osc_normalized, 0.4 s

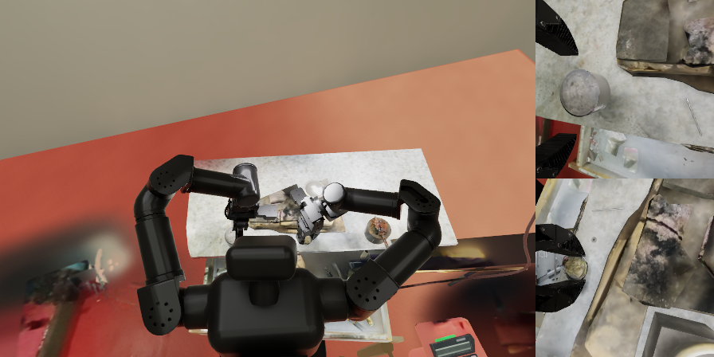R 309 -163 36, 1 0 -100, 35 -94 1, 35. L 334 119 60, -2 23 -97, -100 -8 0, 105. Camera -156 -21 1214, 54 0 -84, -4 -100 -3

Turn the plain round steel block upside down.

[-0.002, -0.001, -0.084, 0.002, -0.001, 0.000, 0.58, -0.005, 0.053, -0.236, 0.129, 0.007, -0.005, -0.92]
